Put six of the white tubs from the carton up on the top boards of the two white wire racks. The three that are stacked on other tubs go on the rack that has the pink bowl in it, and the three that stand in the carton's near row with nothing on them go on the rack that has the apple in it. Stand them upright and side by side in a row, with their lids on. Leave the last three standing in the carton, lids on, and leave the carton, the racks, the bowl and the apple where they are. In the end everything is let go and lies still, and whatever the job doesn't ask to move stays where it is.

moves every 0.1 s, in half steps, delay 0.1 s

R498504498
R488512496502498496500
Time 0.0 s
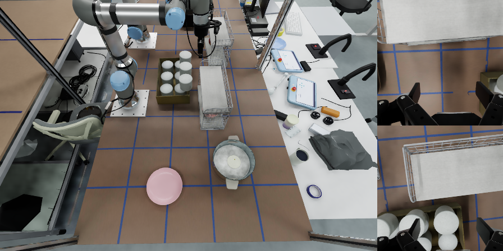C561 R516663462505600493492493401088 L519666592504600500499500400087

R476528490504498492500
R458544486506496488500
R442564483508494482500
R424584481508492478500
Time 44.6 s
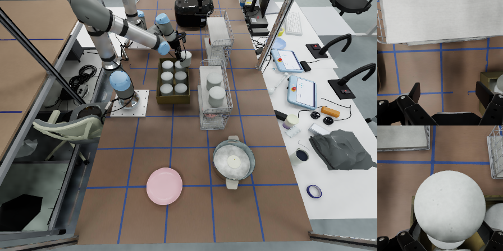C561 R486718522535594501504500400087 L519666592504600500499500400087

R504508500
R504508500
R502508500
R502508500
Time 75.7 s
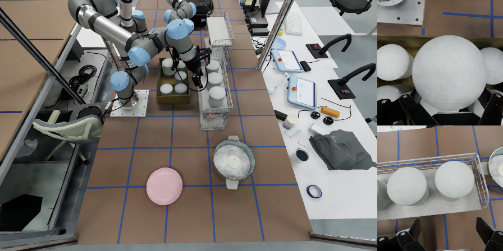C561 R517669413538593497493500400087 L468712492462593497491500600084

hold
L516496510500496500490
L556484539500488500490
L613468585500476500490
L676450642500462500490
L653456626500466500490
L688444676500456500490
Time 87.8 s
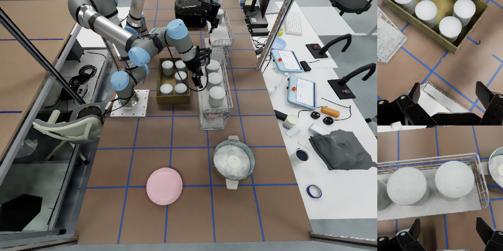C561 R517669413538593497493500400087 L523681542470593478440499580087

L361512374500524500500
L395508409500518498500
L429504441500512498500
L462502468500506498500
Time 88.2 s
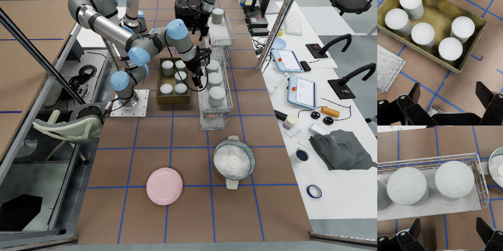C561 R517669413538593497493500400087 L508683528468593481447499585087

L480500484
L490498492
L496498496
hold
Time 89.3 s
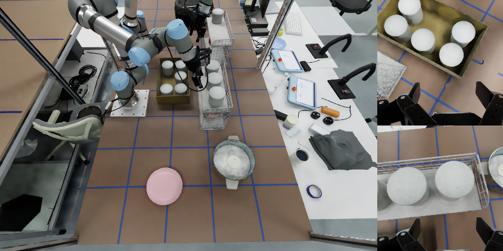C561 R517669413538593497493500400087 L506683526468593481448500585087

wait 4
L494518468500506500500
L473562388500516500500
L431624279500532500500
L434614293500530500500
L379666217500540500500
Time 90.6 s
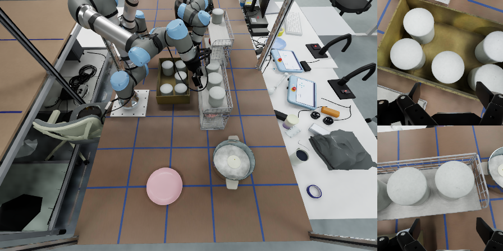C561 R517669413538593497493500400087 L491707486465593488467500594087

L348634310500530500500
L378604355500522500500
L380598369500520500500
L415566413500514500500
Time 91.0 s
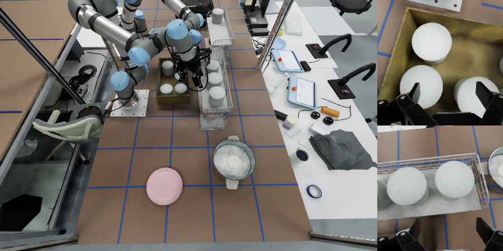C561 R517669413538593497493500400087 L475721467463593492477499597087

L445542445500508500500
L468522468
L484510482
L492504490
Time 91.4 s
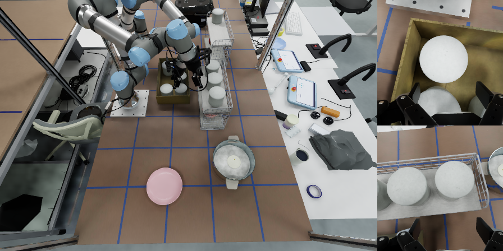C561 R517669413538593497493500400087 L469726460463593494481499598087

L496502494
L498500496
hold
hold
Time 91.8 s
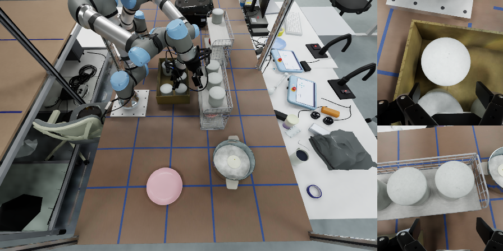C561 R517669413538593497493500400087 L468726459463593493481499598087

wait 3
L498510500
L494520498
L490530496
L490530496
L488532496
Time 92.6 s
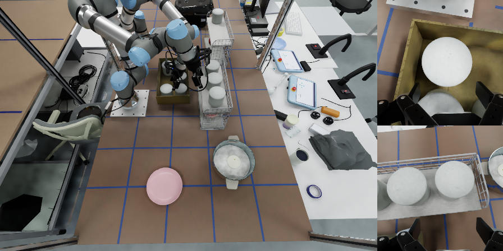C561 R517669413538593497493500400087 L468728459463593493480500598087

L488532498
L486532498
L486530498
L486528498
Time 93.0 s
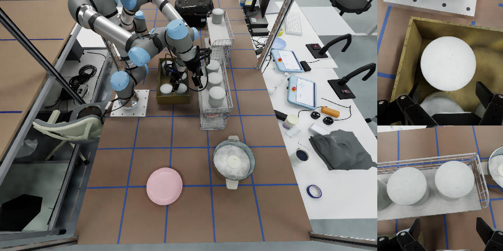C561 R517669413538593497493500400087 L466731459463593493480500598087

L488526498
L490524500
L490524500
L490522500
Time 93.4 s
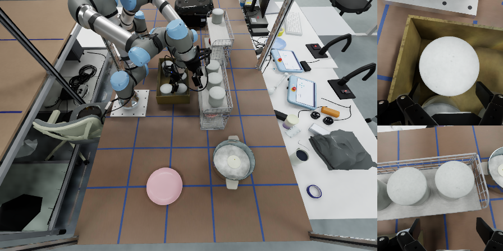C561 R517669413538593497493500400087 L465734458463593493480500598087

L492520500
L492518500
L492516500
L494514500
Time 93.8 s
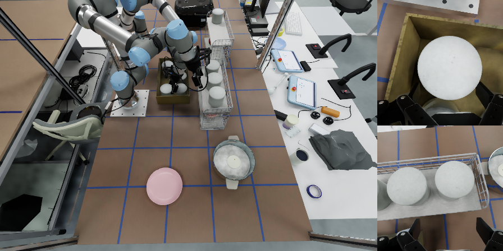C561 R517669413538593497493500400087 L465736458463593493480500598087

L494514500
L494512500
L494512500
L494512500
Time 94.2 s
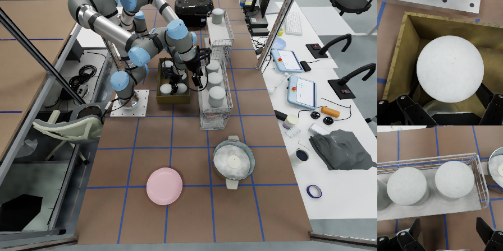C561 R517669413538593497493500400087 L464737458463593493480500598087

L494512500
L494510500
L494510500
L494510500
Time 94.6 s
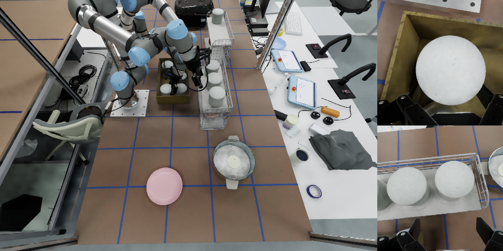C561 R517669413538593497493500400087 L464738458463593493480500598087

L494510500
L494510500
L494510500
L496510502
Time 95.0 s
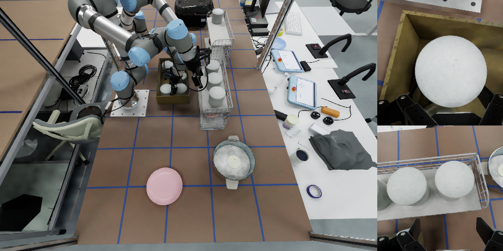C561 R517669413538593497493500400087 L463739458463593493480500598087

L496508502
L498506502
L498504502
L498504500
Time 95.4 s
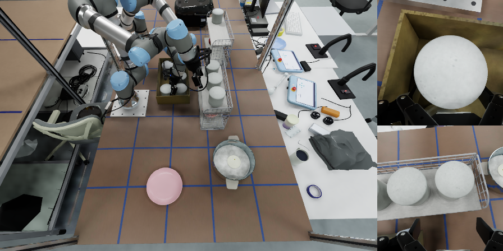C561 R517669413538593497493500400087 L463740458463593493480499598087

hold
hold
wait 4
L500498500500500500460
L500498500500500500460
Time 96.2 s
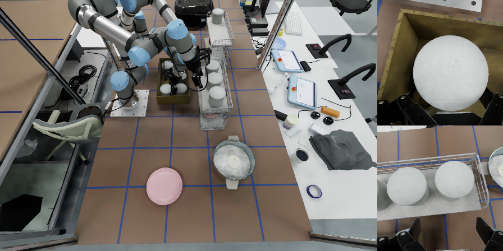C561 R517669413538593497493500400087 L463740458463593493481499598087

L500498500500500500460
hold
L500498502500500500460
L500498500500500500460
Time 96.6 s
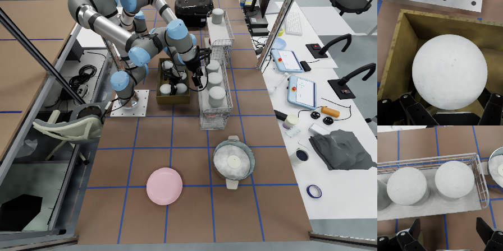C561 R517669413538593497493500400087 L463740458463593493481499598083

L500498500500500500460
L500498500
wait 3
L502488500
L502476500
L502464500
L502456500
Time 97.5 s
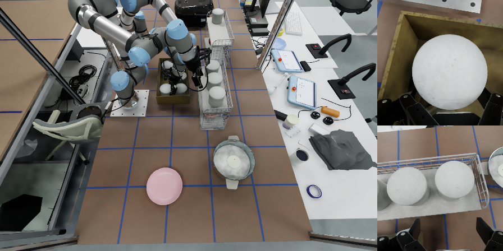C561 R517669413538593497493500400087 L463739458463593494481499598083

L502452500
L502452500
L500450500
L500458500
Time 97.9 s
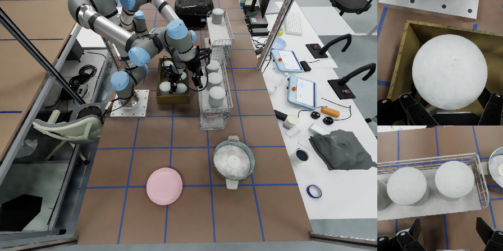C561 R517669413538593497493500400087 L463733458463593493481499598083

L500458500
L502458500
L502456500
L502454500
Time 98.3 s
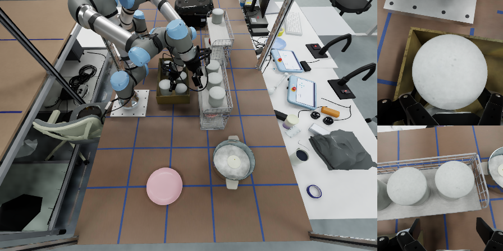C561 R517669413538593497493500400087 L463728458463593493481499598083

L502452500
L502450500
L502450502
L502458502
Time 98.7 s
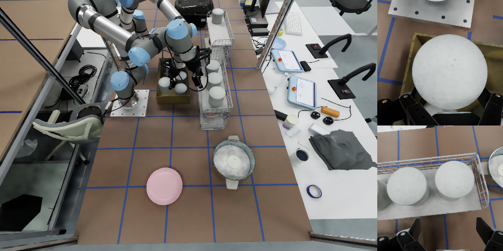C561 R517669413538593497493500400087 L463722458463593493481499598083

L508462506
L514464510500498500490
L520464514498496500490
L524462516500494500490
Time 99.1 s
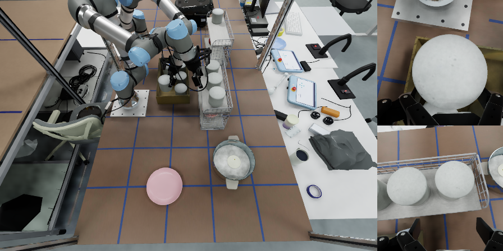C561 R517669413538593497493500400087 L464717459463593493480499598083

L526462518500492500490
L526462518500492500490
L528462518500492500490
L522470514
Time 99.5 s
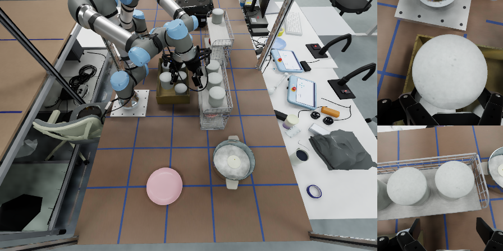C561 R517669413538593497493500400087 L467713461463593492477499597083

L516480510
L510488506
L504494502
L502496500
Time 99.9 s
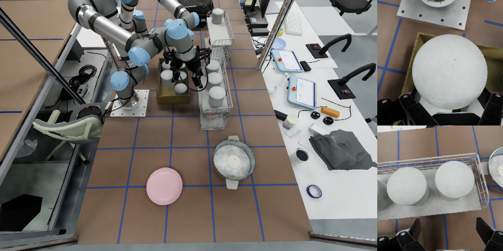C561 R517669413538593497493500400087 L468710462463593492476499597083

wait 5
L522488518500494500490
L581454565500478500490
L654406640500454500490
L644414632500456500490
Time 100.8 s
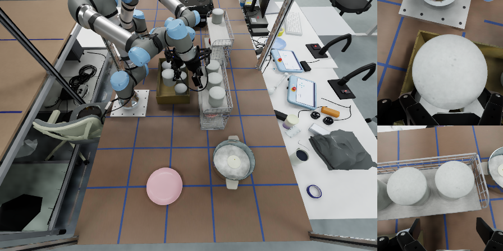C561 R517669413538593497493500400087 L474707466464593489471500596083

L690376704500436500490
L644404662500450500490
L673372730500432500490
L628402683500448500490
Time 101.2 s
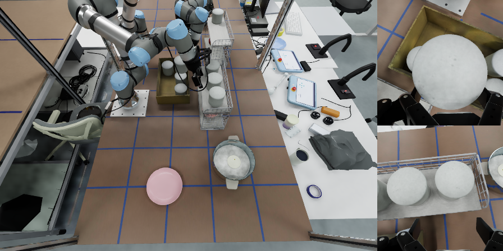C561 R517669413538593497493500400087 L495693487468593481449500586083

L645376742502432500490
L604406689502448500490
L607390731502438500490
L574418675500452500490
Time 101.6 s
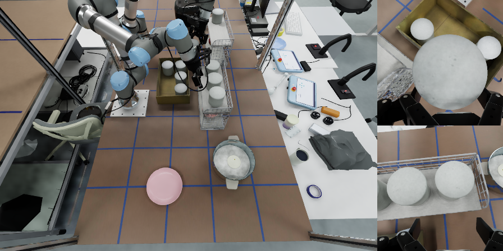C561 R517669413538593497493500400087 L511680512474593474429500571083

L568414689500448500490
L550430661500456500490
L533450620500468500490
L519468578500480500490
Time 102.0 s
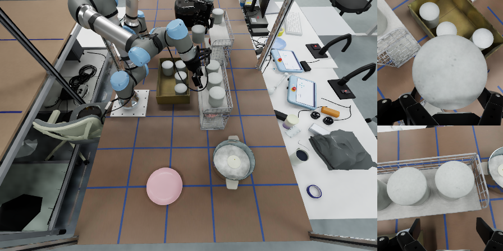C561 R517669413538593497493500400087 L519670534480593469417500555083

L508484542500490500490
L504494520
L500498510
L500500504
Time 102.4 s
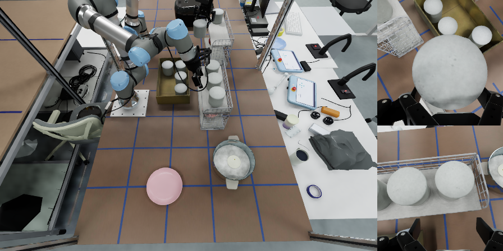C561 R517669413538593497493500400087 L520668539481593469414500552083

hold
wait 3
L528512526500490500490
L595538595500466500490
L674574696500436500490
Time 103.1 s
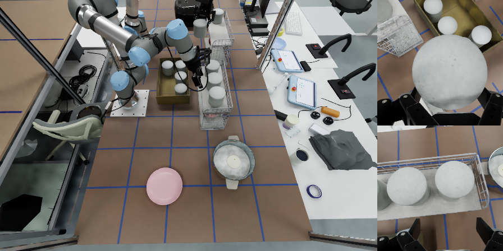C561 R517669413538593497493500400087 L522668541482593468413500550083

L662570684500440500490
L628556649500452500490
L644570704498440500490
L653582750498430500490
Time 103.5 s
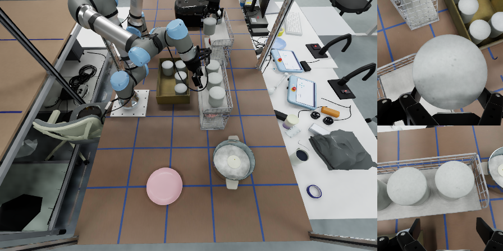C561 R517669413538593497493500400087 L540676562490593465404500528083

L629570719498440500490
L608564703498446500490
L568544637500464500490
L541528586500478500490
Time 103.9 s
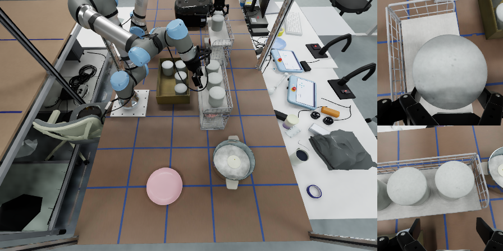C561 R517669413538593497493500400087 L555684588499593463400500503083

L523518548500488502490
L512510524500494502490
L506506512
L504502506
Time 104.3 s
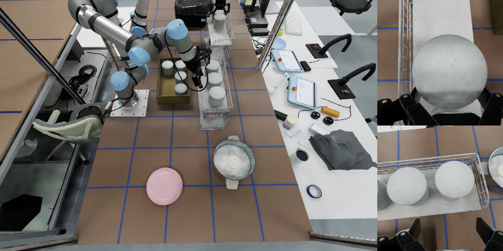C561 R517669413538593497493500400087 L558686593500593463400500498083

L502502502
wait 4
L500502498
L500506500
L500508500
L500510500
L500512500
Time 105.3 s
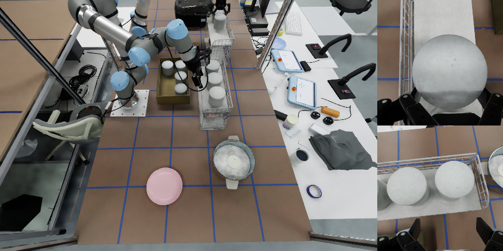C561 R517669413538593497493500400087 L558687594500593463400499498083

L500512500
L500512500
L500512500
L500510500
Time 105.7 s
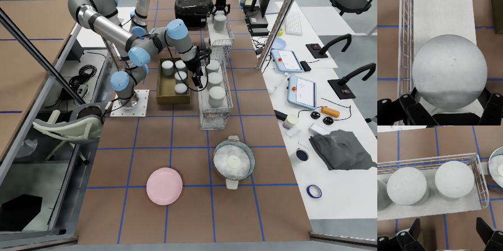C561 R517669413538593497493500400087 L558688594500593463400499498083

L500510500
L500510500
L500510500
L500510500
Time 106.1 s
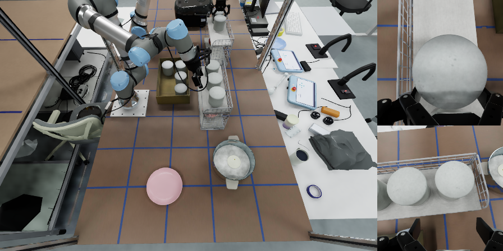C561 R517669413538593497493500400087 L558689594500593463400499498083

L500510500
L500510500
L500508500
L500506500
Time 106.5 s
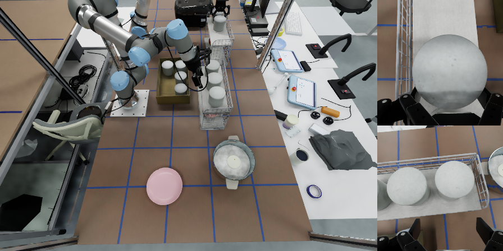C561 R517669413538593497493500400087 L558690594500593463400499498083

L500504500
hold
hold
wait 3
L500500500500500500514
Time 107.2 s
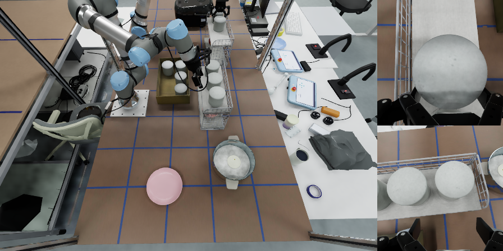C561 R517669413538593497493500400087 L558691594500593463400499498083

hold
hold
L500500500500500500505
hold
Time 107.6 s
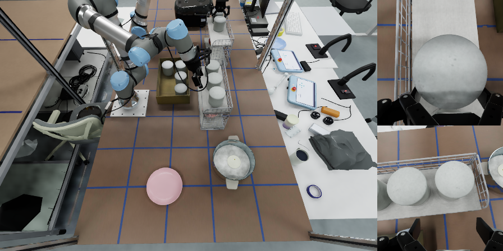C561 R517669413538593497493500400087 L558691594500593463400499498087

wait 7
L500498510
L498496522
L498484522
L498472522
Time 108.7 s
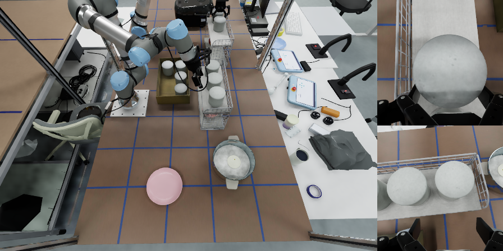C561 R517669413538593497493500400087 L558691595500593463400499498087

L500460518
L500452514
L500448512
L500448510
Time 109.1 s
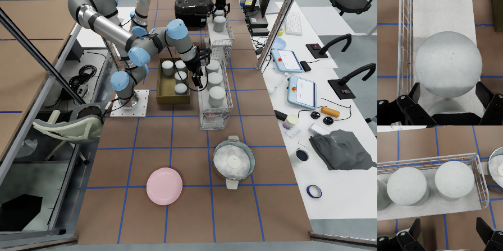C561 R517669413538593497493500400087 L558687597500593463400499498087

L500448510
L500446510
L500446510
L500446510
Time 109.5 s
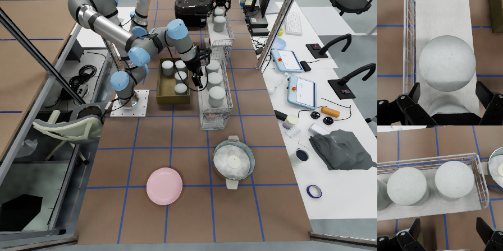C561 R517669413538593497493500400087 L558681598500593463400499498087

L498446510
L498448510
L498446510
L498446510
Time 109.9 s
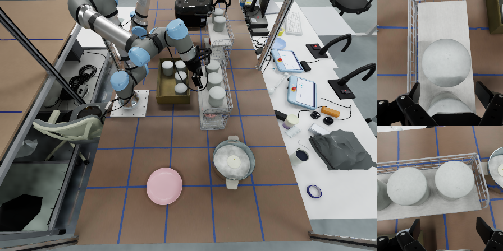C561 R517669413538593497493500400087 L558675599500593463400499498087

L500446510
L500446510
L500446510
L500448510
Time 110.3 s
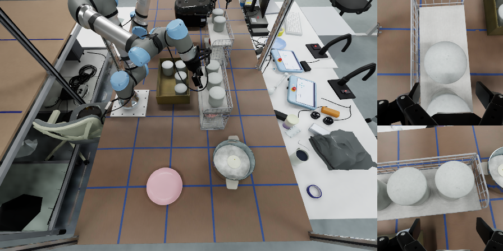C561 R517669413538593497493500400087 L558669600500593463400499498087

L498460508
L498472506
L498484504
L500490502
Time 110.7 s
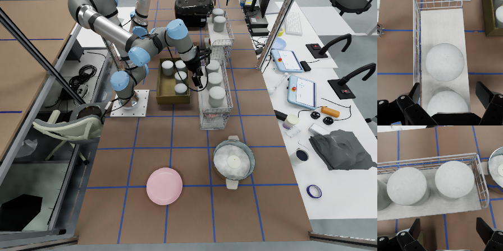C561 R517669413538593497493500400087 L558665600500593463400499498087

L500494502
L500496502
hold
hold
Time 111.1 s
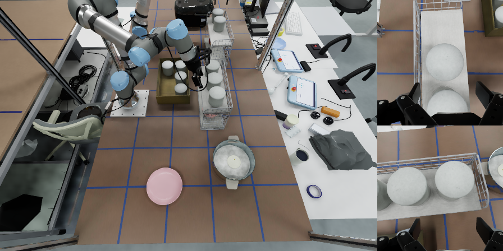C561 R517669413538593497493500400087 L558664601500593463400499498087

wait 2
L496506486500504498500
L481524450502520498500
L459550396504540498500
L426582333506568498500
L387612275506594498500
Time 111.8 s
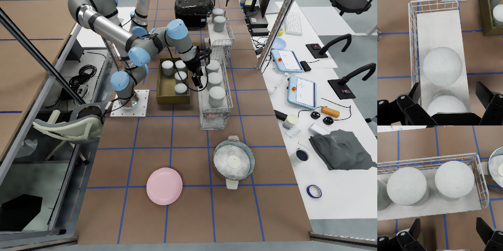C561 R517669413538593497493500400087 L555668593497593464400500508087

L400594311504580498500
L363612282504596498500
L392584341504572500500
L350606310504592500500
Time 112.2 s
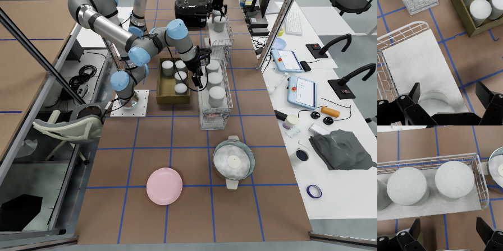C561 R517669413538593497493500400087 L542680568485594469410500544087

L380580357502572500500
L330604326502594500500
L364580368500574500500
L314602344500594500500
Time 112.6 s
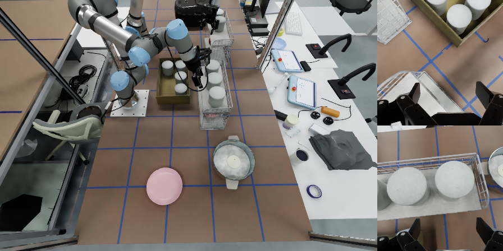C561 R517669413538593497493500400087 L525691549476594477430499572087

L355578384500572502500
L308596368500592502500
L272606369500606504500
L311586396500586504500
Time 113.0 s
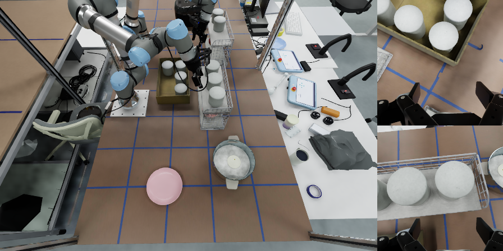C561 R517669413538593497493500400087 L505702533469594487459499591087

L291590404498594504500
L295586422498590506500
L307580436498584506500
L341564454498568506500
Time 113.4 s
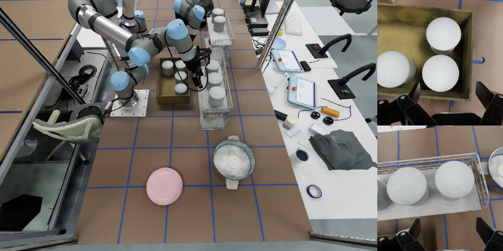C561 R517669413538593497493500400087 L480713522464593500497499600087

L390544471498546504500
L434526485500528502500
L464514492500514502500
L482506496500508500500
